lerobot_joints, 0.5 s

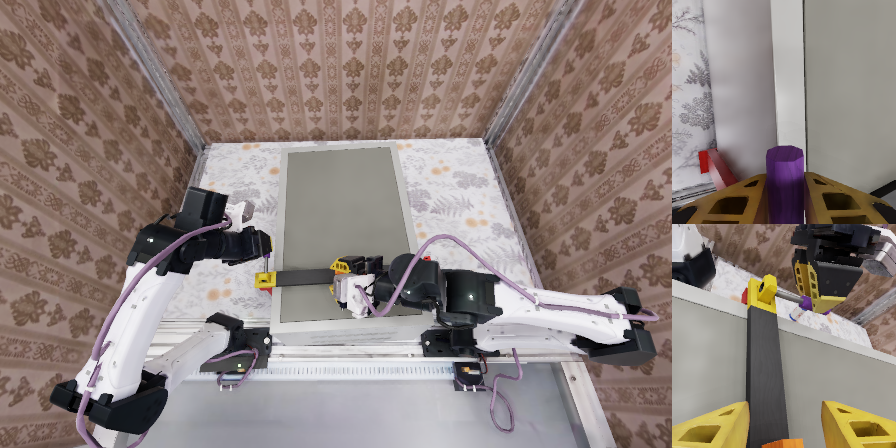R joints 77 55 52 -19 7 -34, 87 21 288, 30 88 -37, 83 -4 56, 36. L joints -21 54 69 -75 22 -30, 175 186 247, 32 -48 -81, 3 -85 52, 16. Camera -108 3 845, 50 3 -87, 0 -100 -3
{"right_j1.pos": 77.4, "right_j2.pos": 54.6, "right_j3.pos": 52.1, "right_j4.pos": -19.5, "right_j5.pos": 6.9, "right_j6.pos": -34.1, "right_grip.pos": 38, "left_j1.pos": -20.7, "left_j2.pos": 54.0, "left_j3.pos": 69.1, "left_j4.pos": -75.1, "left_j5.pos": 21.5, "left_j6.pos": -30.0, "left_grip.pos": 17}

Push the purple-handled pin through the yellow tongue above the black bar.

{"right_j1.pos": 77.4, "right_j2.pos": 54.6, "right_j3.pos": 52.1, "right_j4.pos": -19.5, "right_j5.pos": 6.9, "right_j6.pos": -34.1, "right_grip.pos": 39, "left_j1.pos": -20.3, "left_j2.pos": 54.0, "left_j3.pos": 68.4, "left_j4.pos": -77.1, "left_j5.pos": 21.8, "left_j6.pos": -29.5, "left_grip.pos": 0}
